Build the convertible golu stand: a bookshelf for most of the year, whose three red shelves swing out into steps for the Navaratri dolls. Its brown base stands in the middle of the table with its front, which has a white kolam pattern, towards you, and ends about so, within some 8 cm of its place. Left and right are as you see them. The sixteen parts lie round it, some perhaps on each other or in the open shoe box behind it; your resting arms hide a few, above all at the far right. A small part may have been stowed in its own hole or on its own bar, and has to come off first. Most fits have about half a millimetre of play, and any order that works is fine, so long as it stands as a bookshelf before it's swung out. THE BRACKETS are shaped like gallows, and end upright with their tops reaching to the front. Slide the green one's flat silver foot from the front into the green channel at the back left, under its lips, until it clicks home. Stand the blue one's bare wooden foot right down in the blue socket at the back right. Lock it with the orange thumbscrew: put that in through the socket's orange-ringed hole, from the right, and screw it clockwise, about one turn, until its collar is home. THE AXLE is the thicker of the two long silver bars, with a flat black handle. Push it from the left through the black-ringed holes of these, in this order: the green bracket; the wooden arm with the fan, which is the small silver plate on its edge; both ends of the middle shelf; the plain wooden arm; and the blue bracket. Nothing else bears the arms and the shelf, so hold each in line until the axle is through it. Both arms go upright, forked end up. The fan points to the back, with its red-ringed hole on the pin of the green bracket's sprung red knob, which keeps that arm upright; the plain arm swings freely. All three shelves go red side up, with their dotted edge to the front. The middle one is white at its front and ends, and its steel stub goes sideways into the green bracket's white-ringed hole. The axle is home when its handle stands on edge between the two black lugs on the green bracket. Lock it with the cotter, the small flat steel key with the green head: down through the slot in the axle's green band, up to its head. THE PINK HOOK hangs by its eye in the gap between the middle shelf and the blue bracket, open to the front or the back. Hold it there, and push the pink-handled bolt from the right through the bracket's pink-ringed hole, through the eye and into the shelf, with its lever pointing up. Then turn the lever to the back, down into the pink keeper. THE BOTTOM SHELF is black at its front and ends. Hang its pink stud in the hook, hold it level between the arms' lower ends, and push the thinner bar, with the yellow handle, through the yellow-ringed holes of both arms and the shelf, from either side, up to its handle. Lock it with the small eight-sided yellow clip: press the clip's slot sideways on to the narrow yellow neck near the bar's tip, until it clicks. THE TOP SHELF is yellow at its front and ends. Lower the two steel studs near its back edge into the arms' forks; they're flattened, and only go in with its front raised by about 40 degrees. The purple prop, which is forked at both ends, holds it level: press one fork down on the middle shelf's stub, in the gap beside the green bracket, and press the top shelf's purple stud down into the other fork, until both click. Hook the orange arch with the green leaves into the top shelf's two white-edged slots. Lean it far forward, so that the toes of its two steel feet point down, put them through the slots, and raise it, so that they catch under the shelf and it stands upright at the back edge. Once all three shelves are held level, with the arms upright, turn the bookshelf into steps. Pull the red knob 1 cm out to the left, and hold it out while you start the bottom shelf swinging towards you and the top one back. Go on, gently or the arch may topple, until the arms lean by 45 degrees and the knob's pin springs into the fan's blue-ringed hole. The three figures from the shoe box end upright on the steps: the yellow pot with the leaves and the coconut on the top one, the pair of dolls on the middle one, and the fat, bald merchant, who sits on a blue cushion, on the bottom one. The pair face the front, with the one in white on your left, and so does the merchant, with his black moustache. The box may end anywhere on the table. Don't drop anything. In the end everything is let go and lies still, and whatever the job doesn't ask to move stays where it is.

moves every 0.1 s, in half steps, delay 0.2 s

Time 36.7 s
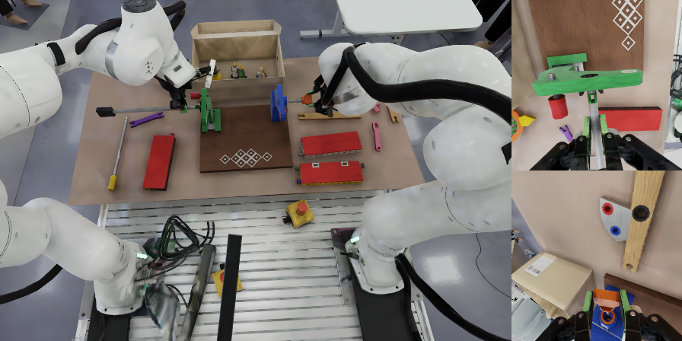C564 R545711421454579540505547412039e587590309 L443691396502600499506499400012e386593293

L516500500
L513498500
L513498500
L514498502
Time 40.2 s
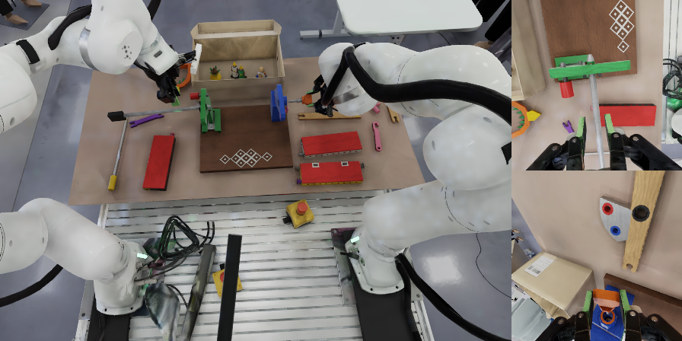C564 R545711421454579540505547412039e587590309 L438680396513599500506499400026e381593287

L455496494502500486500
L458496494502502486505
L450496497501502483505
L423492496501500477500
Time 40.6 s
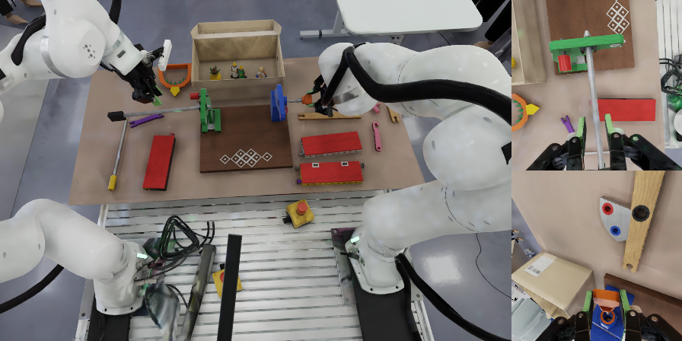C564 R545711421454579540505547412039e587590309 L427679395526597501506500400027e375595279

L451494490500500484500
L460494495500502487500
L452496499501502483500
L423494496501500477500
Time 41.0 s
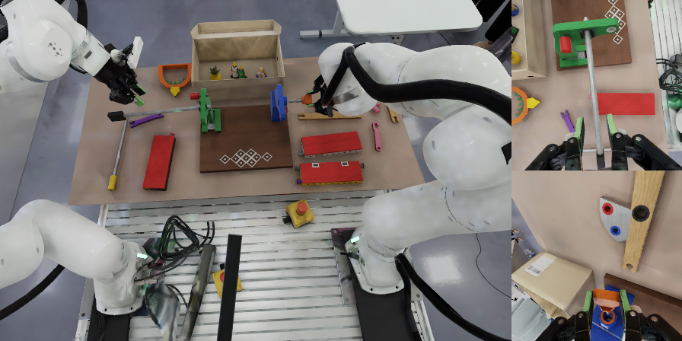C564 R545711421454579540505547412039e587590309 L416677394537593502506500400031e370597275

L451494490500502484500
L461494494500502487500
L452494499501502483500
L424492497501500477500
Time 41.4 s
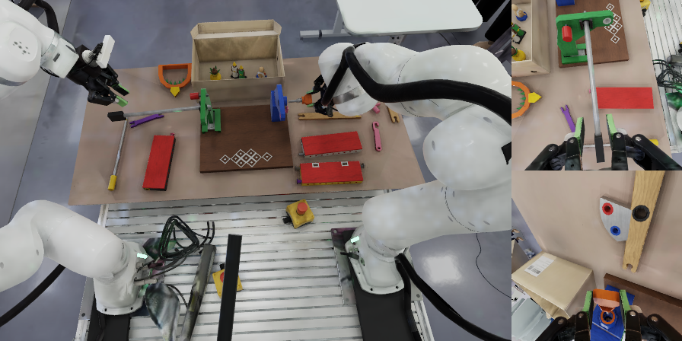C564 R545711421454579540505547412039e587590309 L404676393548588503506500400031e367598272

L450494495500502484500
L461498496502502486500
L452504499501500480500
L433508496502500476500
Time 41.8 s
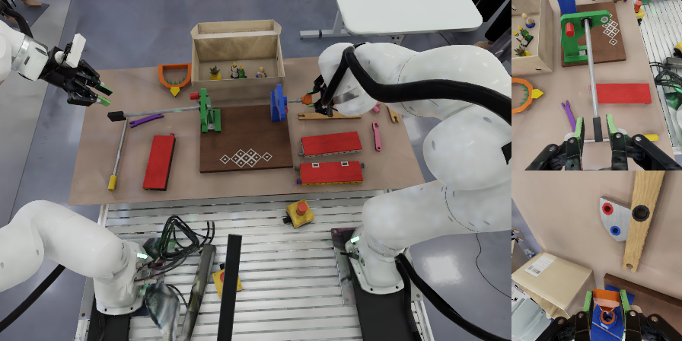C564 R545711421454579540505547412039e587590309 L393675393559581503506500400031e364599272

L459504497500502484500
L490516502499502489506
L499530504501502490506
L492536501502502488505
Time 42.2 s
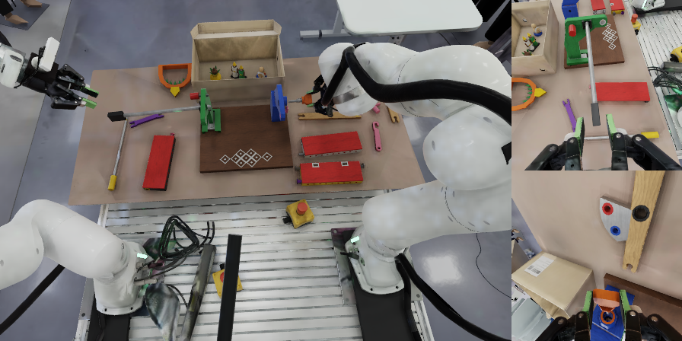C564 R545711421454579540505547412039e587590309 L384676392569572504506500400032e361600274

L494526501502500491500
L497518503501500493500
L499516502499500494500
L496516502499502494500
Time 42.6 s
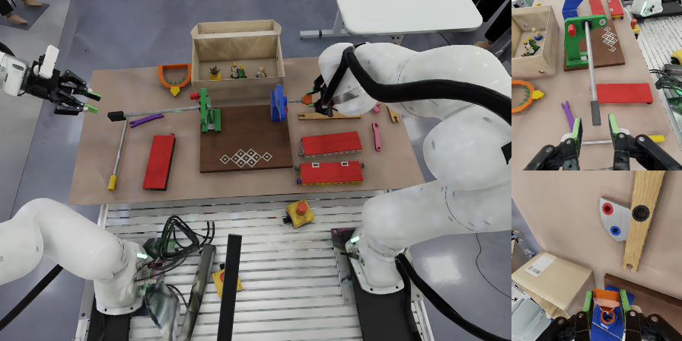C564 R545711421454579540505547412039e587590309 L383681392574567505506500400037e360600277

L497514500499502494500
L496516502499500494500
L497512500
L500508500
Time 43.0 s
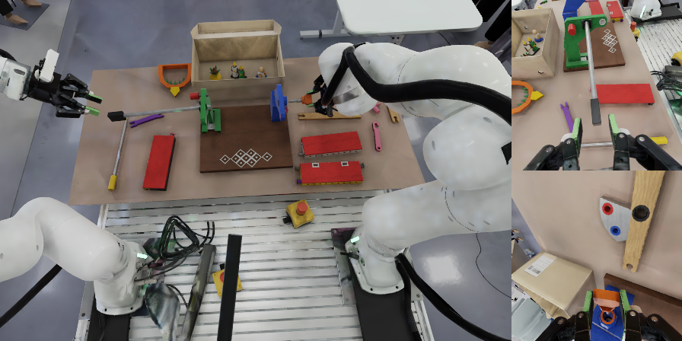C564 R545711421454579540505547412039e587590309 L382684392576565504506500400037e359599280

hold
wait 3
L500510500501500496500
L503516500501500493500
L504520498501500493500
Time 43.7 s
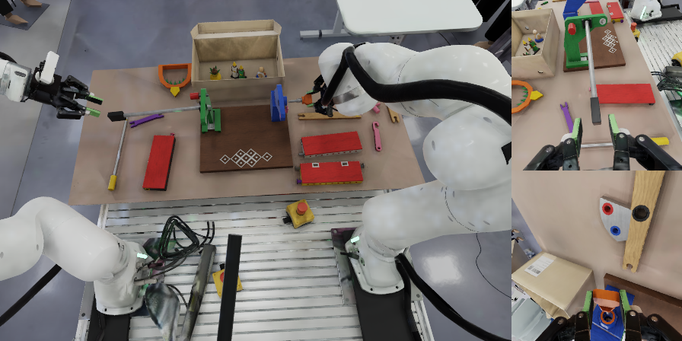C564 R545711421454579540505547412039e587590309 L382686392577563504506500400037e359599281

L506514499
L503512500501500496500
L503514500
L501516498499500494500
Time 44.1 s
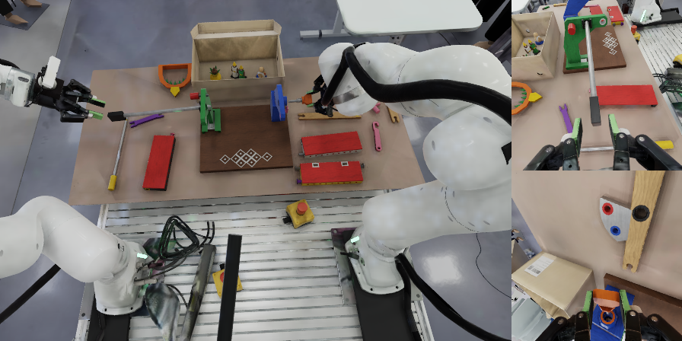C564 R545711421454579540505547412039e587590309 L383689392580560505506500400037e359599283

L503508500
hold
hold
hold
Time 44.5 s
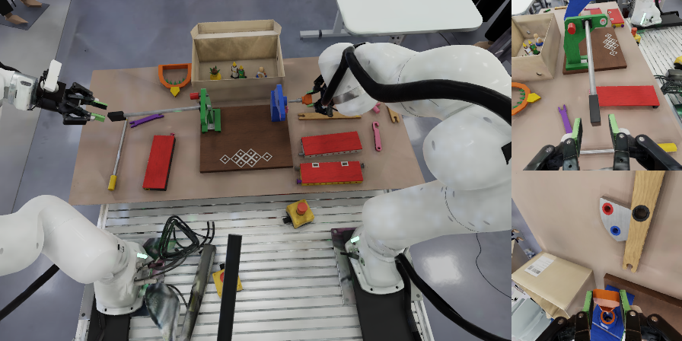C564 R545711421454579540505547412039e587590309 L383691392581558505506500400037e358599285

L514510499
L524520499
L528526500
L522520502
L514514502
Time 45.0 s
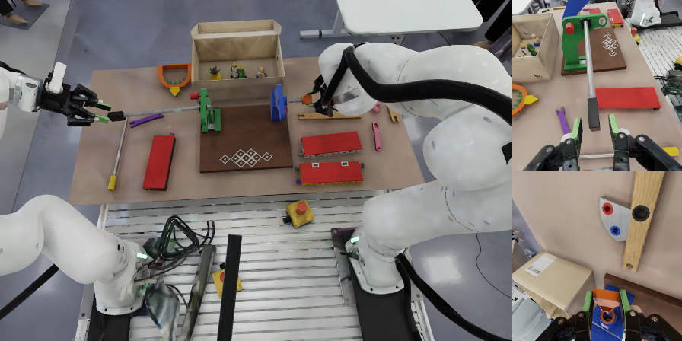C564 R545711421454579540505547412039e587590309 L386693391581558505506499400037e359599285

L513512503
L512510502
L512510502
L512510502
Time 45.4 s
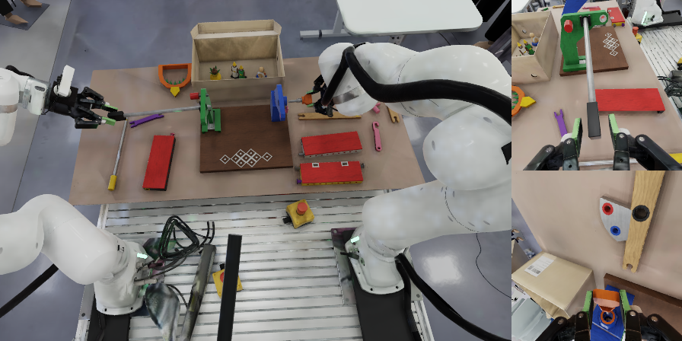C564 R545711421454579540505547412039e587590309 L390696392581558505506499400037e359599286

L513510500
L510508501
L504504501501500498463
L502502501501500498463
